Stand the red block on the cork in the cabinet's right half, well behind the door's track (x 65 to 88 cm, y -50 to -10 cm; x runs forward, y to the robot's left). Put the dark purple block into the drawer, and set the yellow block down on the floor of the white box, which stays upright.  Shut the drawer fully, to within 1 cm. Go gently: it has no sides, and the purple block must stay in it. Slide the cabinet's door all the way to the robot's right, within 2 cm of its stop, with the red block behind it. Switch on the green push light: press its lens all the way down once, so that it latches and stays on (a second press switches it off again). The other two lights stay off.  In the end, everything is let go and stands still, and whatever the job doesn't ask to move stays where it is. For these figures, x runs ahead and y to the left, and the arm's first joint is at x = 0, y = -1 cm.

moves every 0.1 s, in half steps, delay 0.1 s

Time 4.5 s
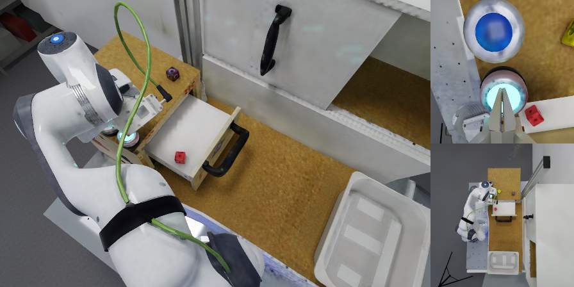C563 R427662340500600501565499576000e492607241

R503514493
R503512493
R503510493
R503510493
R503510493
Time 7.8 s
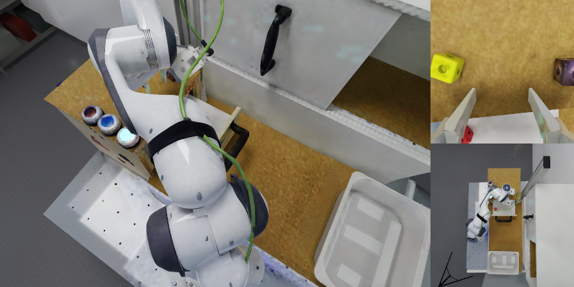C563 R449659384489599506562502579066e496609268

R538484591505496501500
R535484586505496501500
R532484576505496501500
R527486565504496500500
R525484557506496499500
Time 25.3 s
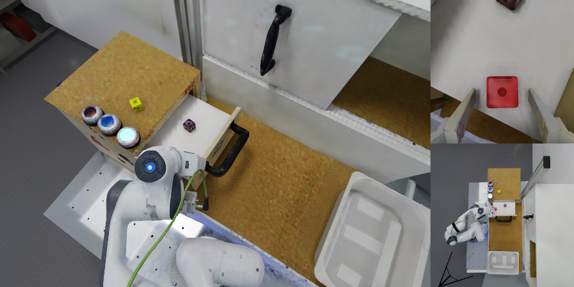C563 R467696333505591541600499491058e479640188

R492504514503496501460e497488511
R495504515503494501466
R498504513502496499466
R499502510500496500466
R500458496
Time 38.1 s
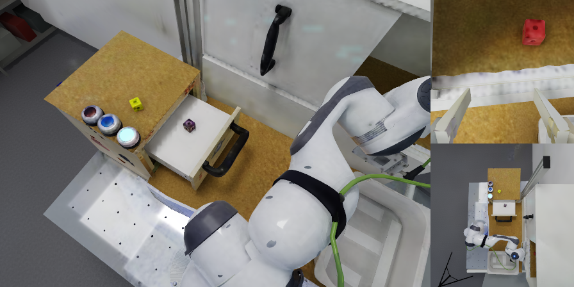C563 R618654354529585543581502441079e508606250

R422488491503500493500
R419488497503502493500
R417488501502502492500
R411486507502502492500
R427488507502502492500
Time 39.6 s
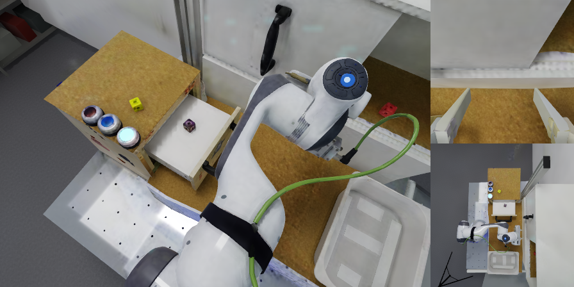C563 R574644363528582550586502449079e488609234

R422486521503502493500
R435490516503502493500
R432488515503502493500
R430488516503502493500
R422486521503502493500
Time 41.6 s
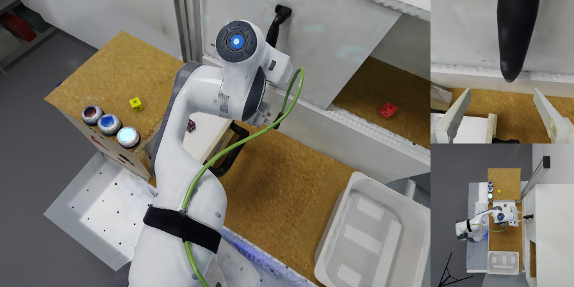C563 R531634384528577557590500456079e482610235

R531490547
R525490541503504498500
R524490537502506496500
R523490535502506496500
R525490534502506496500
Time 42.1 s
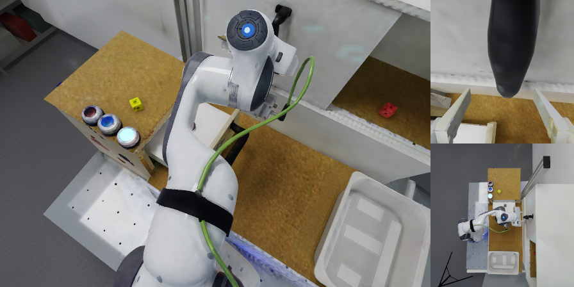C563 R534634389527578557590501456079e485609240

R520490530502506496500
R520492525502506496500
R515492521502506496500
R513494518502506496500
R512494516502506496500
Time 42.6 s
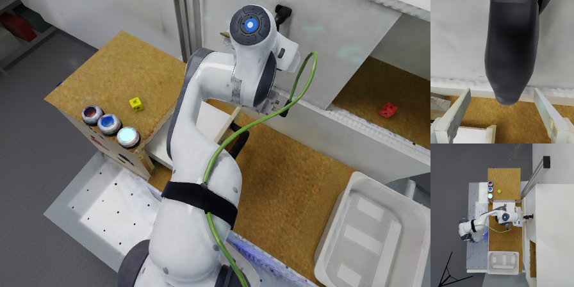C563 R536633391527578557590501456079e487608242

R514494515502506496500
R511494514
R509496511
R506498506
hold
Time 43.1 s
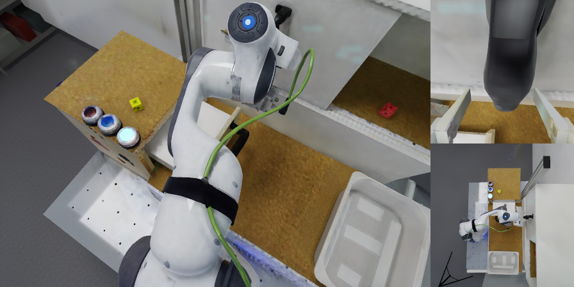C563 R537633393530577557589500454079e487608244

hold
hold
hold
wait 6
R498500497500498500460
R498502497500498500460
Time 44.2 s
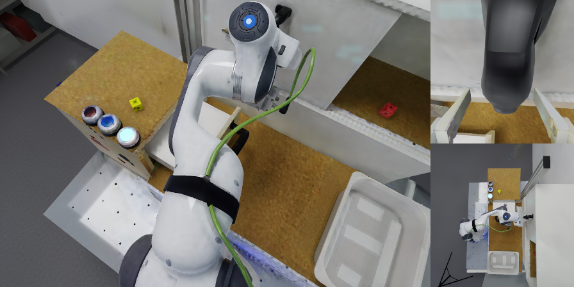C563 R537633393530577557589500454072e488608244

R498502497500498500460
R498502497500498500460
R493500500500498500466
R489500502501498502470
R489500502501498502470
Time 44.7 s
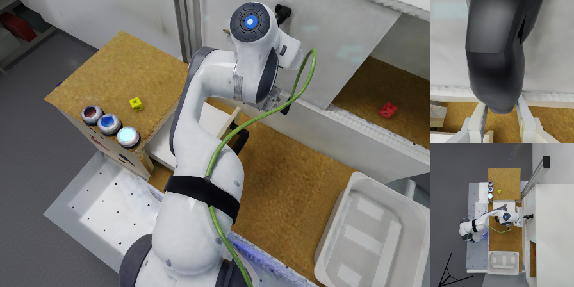C563 R539633393531577557588499453031e487608244

R489500502501498502470
R515502486
R541502471
R567504455
R568504454
R579504448
R580504447
R587504443
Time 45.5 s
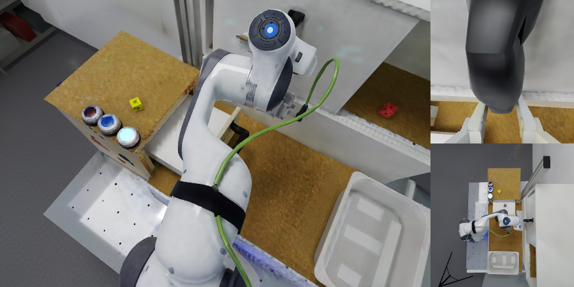C563 R548633387530577556588499453031e488608242

R572504452
R575504450
R577504449
R584504445
R572504452
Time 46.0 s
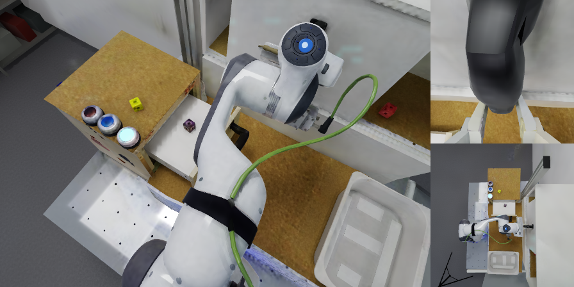C563 R561633379530577556588499453031e488608239

R575504450
R577504449
R584504445
R570504453
R573504451
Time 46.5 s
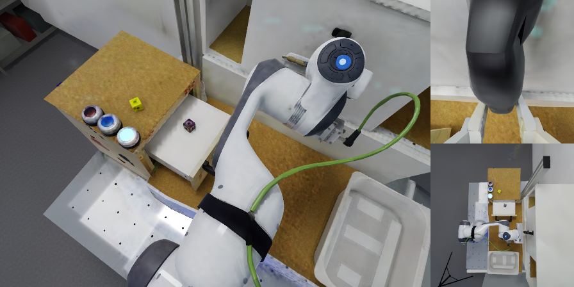C563 R575633371530577557588499453031e490608238

R575504450
R584504445
R572504452
R575504450
R577504449
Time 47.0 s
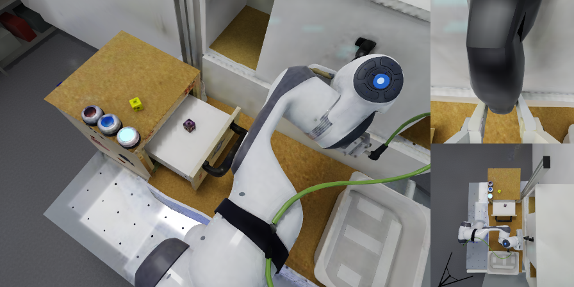C563 R587634363531576557588499453031e493608237

R584504445
R572504452
R577504449
R579504448
R587506443
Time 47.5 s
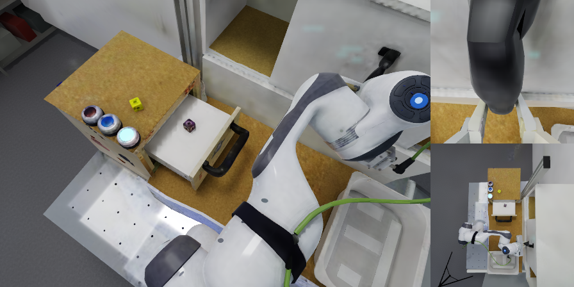C563 R600634356532575558588499452031e496607238

R573504451497496502490
R577506449495496503490
R580506447495496503490
R589506442495496503490
R577506449495496503490
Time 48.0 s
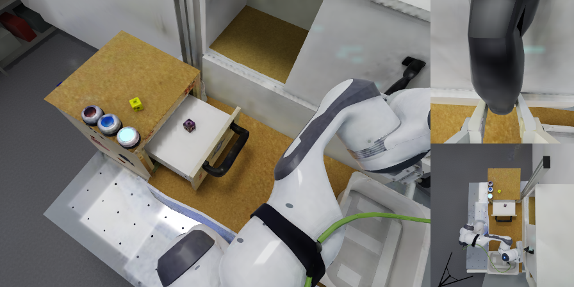C563 R612634348532575558588499452030e500607239

R582506446495496503490
R584506445495496503490
R584506445495496503490
R580506447495496503490
R572506452495496503490
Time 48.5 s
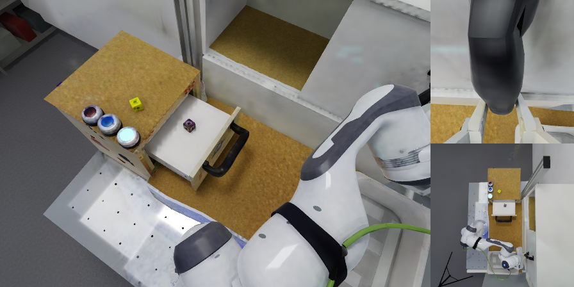C563 R625634341532575558588499452030e504607242

R560506460496496505490
R551506465496496505490
R543506470496496505490
R536506474496496505490
R531506477496496505490
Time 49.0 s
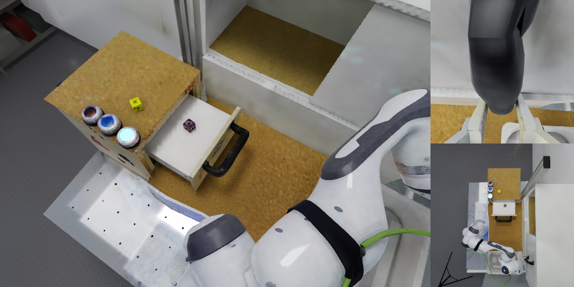C563 R634635336532575558588499452030e509607244

R529506478496496505490
R529506478496496505490
R529506478496496505490
R524506481496496505490
R519504484496496505490
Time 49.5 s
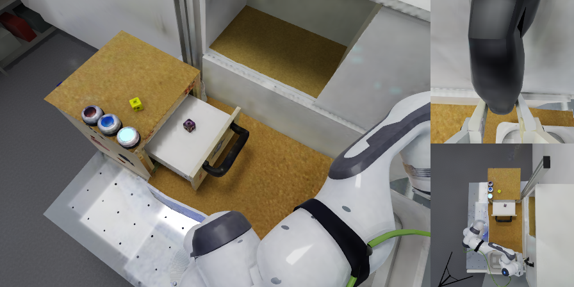C563 R637635334532575558588499452030e510607246

R515504486496496505490
R512504488496496505490
R512504488496496505490
R510504489498496504490
R510504489
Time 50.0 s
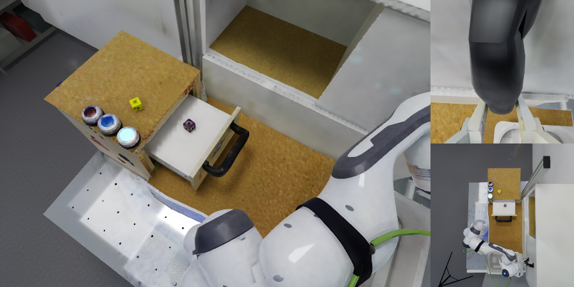C563 R638635333532576557588499453031e511607246

R505504492
R506504494
R506504494
R506504494
R506504494
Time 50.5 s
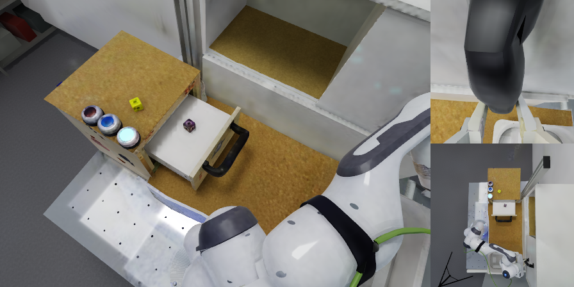C563 R638635333529577557589500455031e512607248

R506504494
R506504494
R506504494
R506504494
R506504494
R502502496500502500537
R500500500500502500537
R484502477500502500531
R465500461499502498511
R445502444
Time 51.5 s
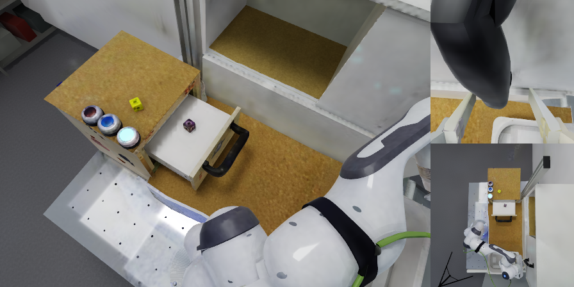C563 R639635330528577557589501454066e512607247

R441502449
R419514462494488494500
R401528478488478491500
R404534492486476492500
R399542502483472491500
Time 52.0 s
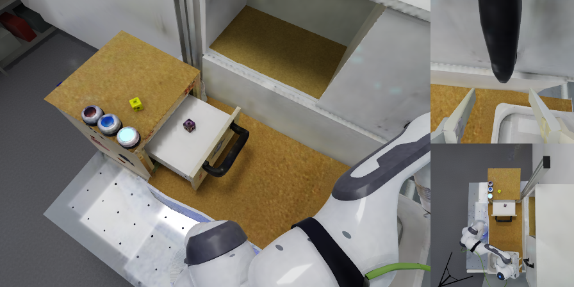C563 R631636321525578557591500459067e506607241

R393546508482470490500
R404542511482474490500
R400544511481472488500
R396546509481470488500
R406544507484472489500
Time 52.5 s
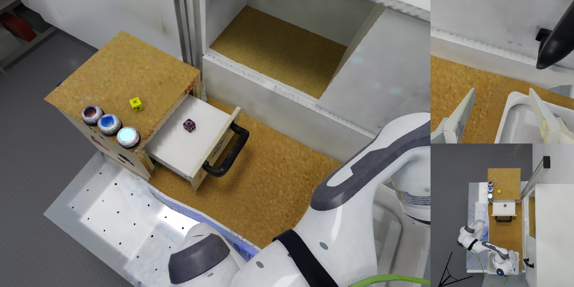C563 R617642322516583554597496477067e500607236

R404548504484472489460
R403552502483470487460
R412548501483474487460
R408550502483472487466
R403554502482470485479
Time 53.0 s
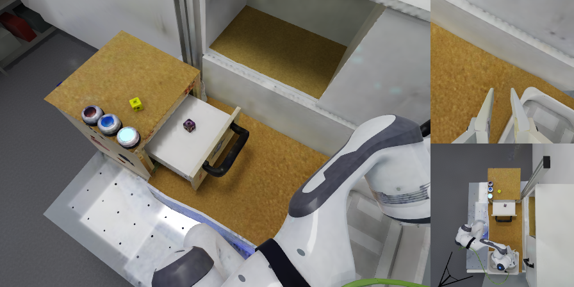C563 R603650322508587549600493496012e495609231

R415548502485472486500
R410552502485472486500
R408554499484470484500
R417550498485472486500
R413552499484472484500
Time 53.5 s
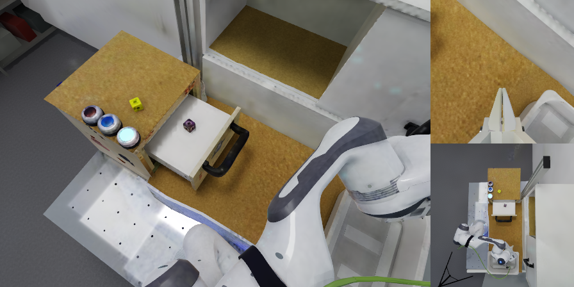C563 R590658322502591542598491516000e491610227

R411554500484470484500
R420548499484472484500
R416552499484472484500
R415554498484470484500
R424548497485472483500
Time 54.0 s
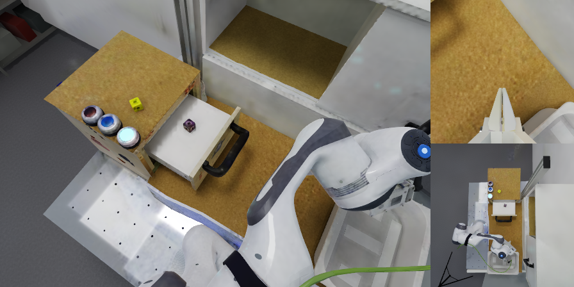C563 R576666322497594533593491534000e488612223

R421552496485470483500
R418554496485470483500
R427548495487472482500
R422552495485472483500
R420554495484470481500
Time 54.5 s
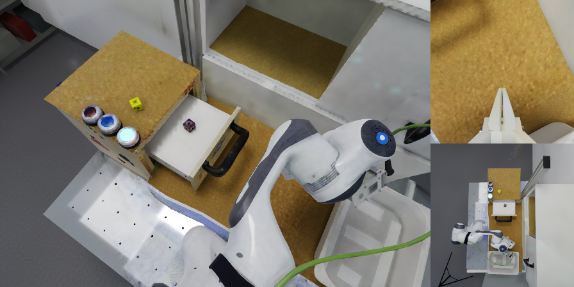C563 R563674323493597524585493552000e486614219

R429548494487472482500
R427552495486470480500
R423554492486468480500
R433548493489472481500
R430552493489470481500
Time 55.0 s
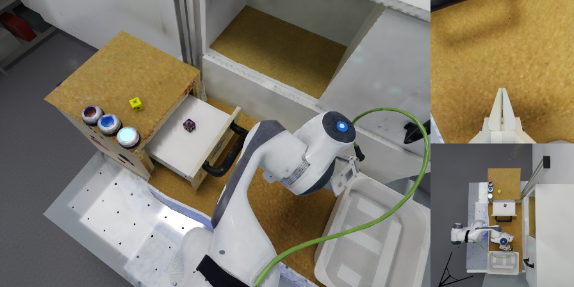C563 R549682323492599513574497568000e485615216

R428554492486468480500
R437548491489472481500
R432546499490474480500
R427544507491476482500
R421544512491476482500
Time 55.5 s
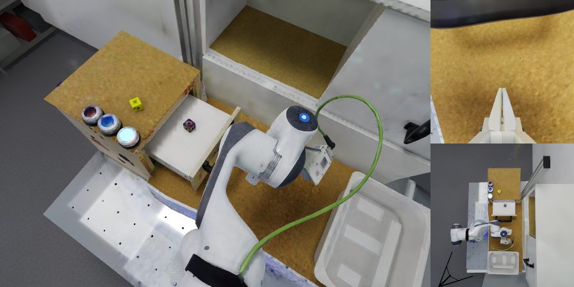C563 R536690323493600503560502580000e485616215

R436536510494480483500
R434530523498488485500
R432524534502496487500
R442520535504502491500
R448518538505504490500
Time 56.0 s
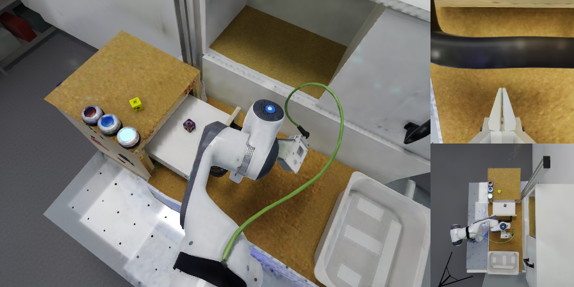C563 R523694325496600497551504586000e487616214

R456514540507504489500
R457510545507504489500
R453508547508504490500
R439506558508504490500
R422508568509504492500
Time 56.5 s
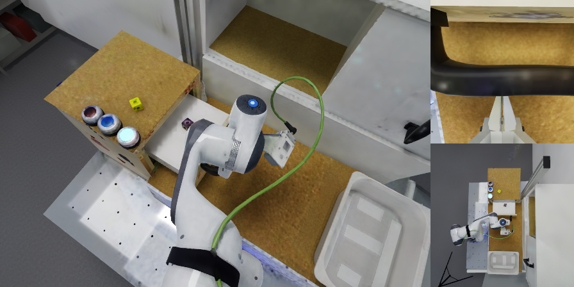C563 R515695329496600496551505586000e487615216

R415508572509504492500
R408508576509504492500
R405508578509504492500
R403508579509504492500
R422508568509504492500
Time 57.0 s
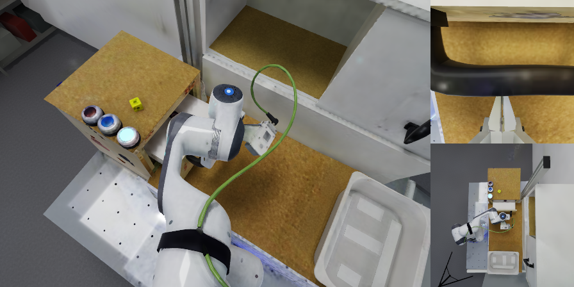C563 R501695337497600496551505586000e489612222

R420506569509504492500
R417506568510504494500
R412506571510504494500
R421506566510504494500
R424506564511504496500
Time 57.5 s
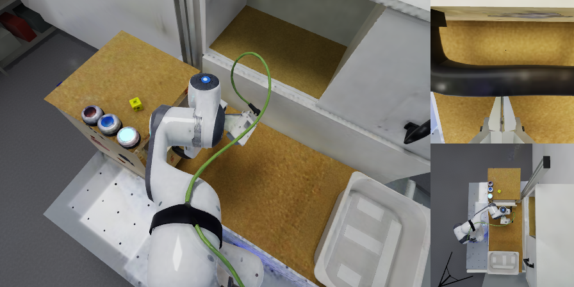C563 R489695345498600495551505586000e490610229

R432506557511504496500
R439506553511504496500
R444506547511504496500
R450506542511504496500
R455506538511504496500
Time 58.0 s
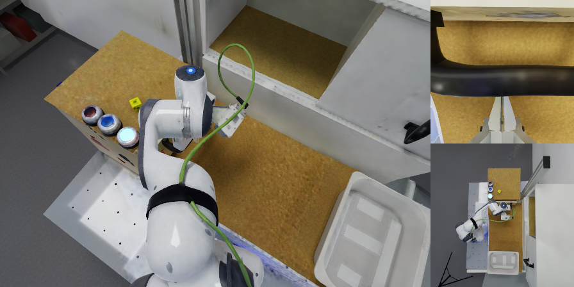C563 R480696351498600495551505586000e491608236

R463506532510504494500
R466506530512504493500
R466504530512504493500
R466504530512504493500
R465504531512502493500
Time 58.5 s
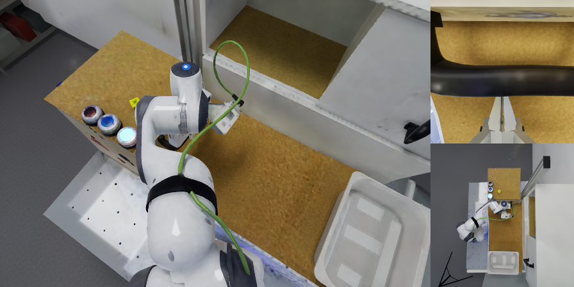C563 R477696353497600495551506586000e491608240

R470504527512502493500
R473504525512502493500
R478504522514502492500
R481504519514504492500
R481504519514504492500
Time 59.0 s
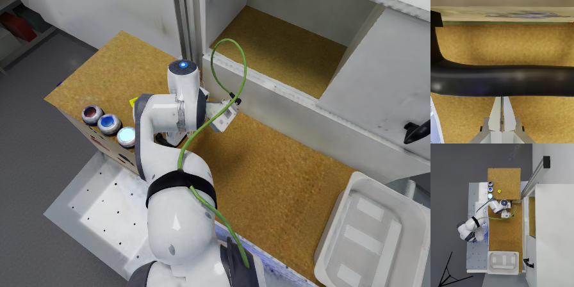C563 R475696354497600494551507586000e492607241

R483504517514504492500
R484504516512502493500
R493506511510502494500
R493506509508502498500
R493504509506502499500
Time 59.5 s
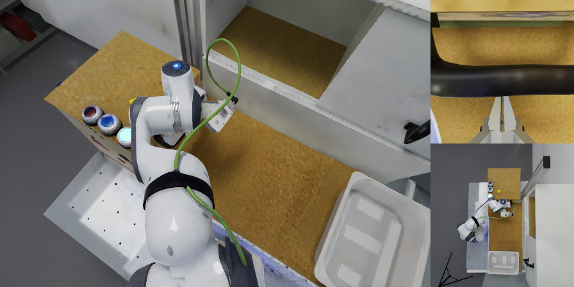C563 R474696356500600497552502585000e491607241

R492502507
R491502505
R491502505
R491500505
R491500505
R491500505
R490500503
R490500503
R499454498
R508406493
R504360495
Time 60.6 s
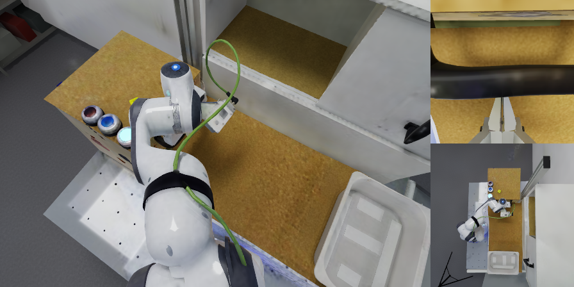C563 R474695356501600499552501585000e491607241

R500322496
R499356494
R490364492
R486374492492500502500
R468394501491514501500
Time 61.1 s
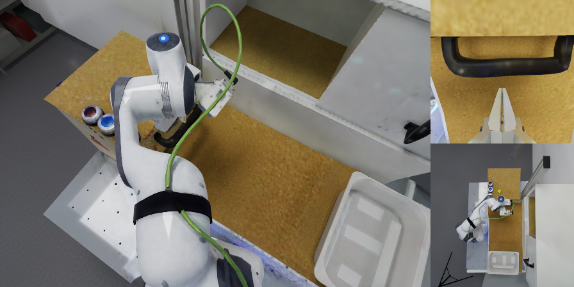C563 R471671358501600504552496585000e491608238

R450412509489528502500
R455444511489528502500
R448468515488530500540
R447480520488534500540
R456486517487532498540
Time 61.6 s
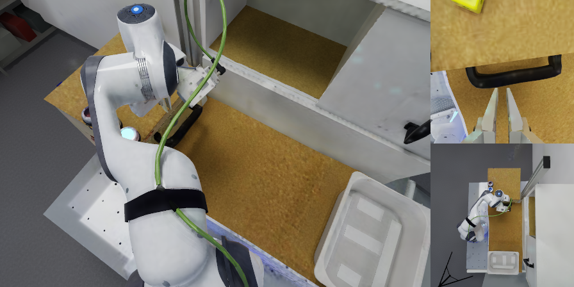C563 R458657361499600505564497577020e491607243

R453486519487532498535
R451484523489534497522
R460484519489532497509
R455490522489526497500
R457494521489522497500
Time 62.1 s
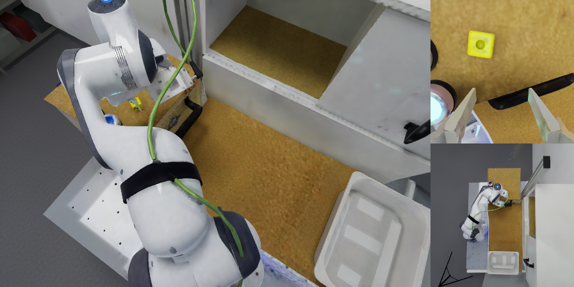C563 R444656365498600505578499563065e492607253

R461498521488518496500
R469500519488516496500
R479500515488512496500
R489502513491508496500
R499502510491506496500
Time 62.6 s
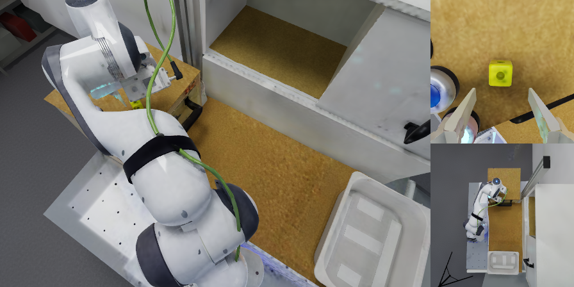C563 R432657369498600504584500554065e492608263

R506500506491506493500
R510500505491504493500
R511500503491504493500
R511502503491504493500
R514502503491504493500
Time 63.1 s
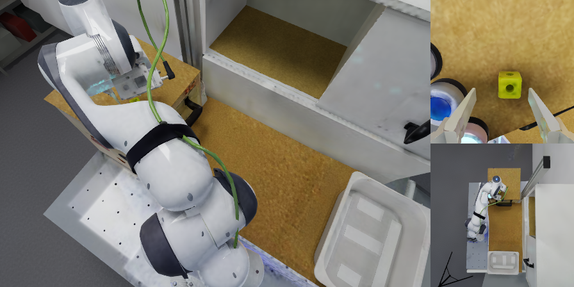C563 R427657370497600504585501552065e493609269

R519500500491502493500
R525500499491502493500
R529498499493500492500
R533498497493500492500
R533496497493500492500
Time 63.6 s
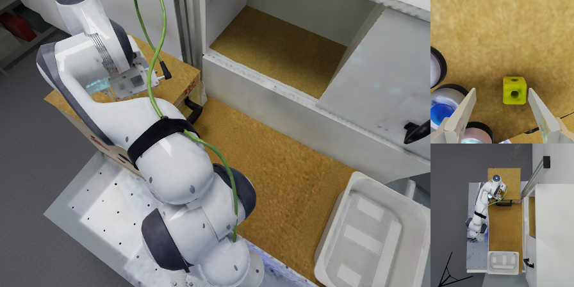C563 R425658371496600503586501552065e493610271

R533496497493500492500
R530498496494500494500
R522500498495500496500
R516500500
R510500501
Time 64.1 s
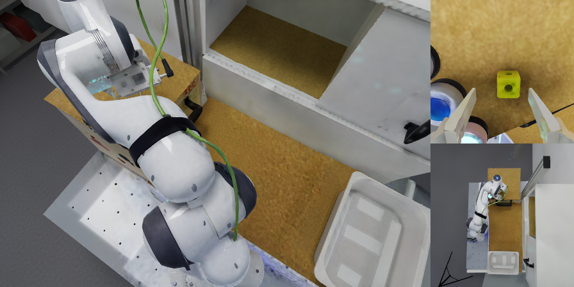C563 R428658371500600501586500551065e493610272

R504500500
hold
hold
hold
R502530496
